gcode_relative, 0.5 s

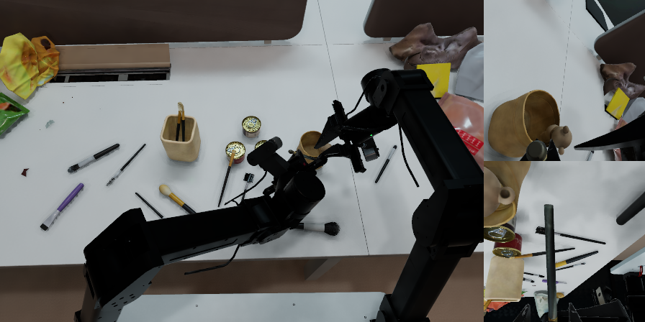R 366 -172 153, -9 63 -77, -99 -15 0, 23. L 357 -123 155, 90 -26 -36, 11 -65 75, 6. Camera -10 7 849, 45 0 -89, -1 -100 0

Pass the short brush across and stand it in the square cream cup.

T1 G91 G1 X11.0 Y-61.5 Z-0.4 A-6.4 B-5.8 C7.1 S33.4
T2 G91 G1 X6.1 Y58.8 Z17.5 A8.6 B-0.5 C-4.3 S0.0
